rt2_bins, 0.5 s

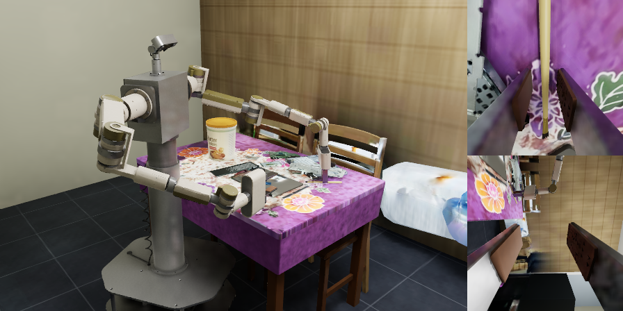R 599 -260 255, 29 96 -1, 0 1 100, 50. L 714 376 21, 9 3 -100, 27 -96 -1, 26. Camera 932 -1621 863, -32 89 -34, 94 34 0

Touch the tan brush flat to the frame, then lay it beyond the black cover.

0 128 128 128 128 128 128 103 127 128 126 128 130 128 176
